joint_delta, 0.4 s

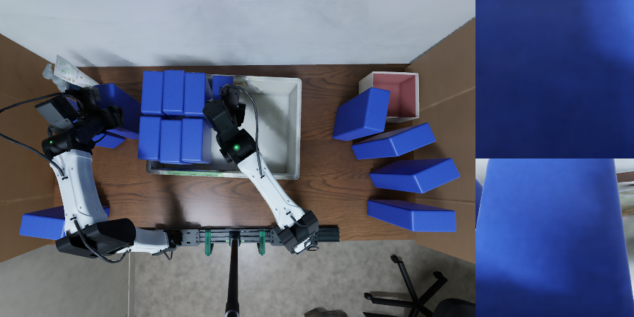R joints 34 122 111 -32 19 31, 516 32 220, 76 13 -64, -1 -98 -20, 78. L joints 22 115 106 -45 10 12, 493 430 206, 59 8 -80, 14 -99 0, 69. Camera 289 -12 867, 6 0 -100, -1 -100 0

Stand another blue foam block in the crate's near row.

R501506560438504499499 L484461594446478465487
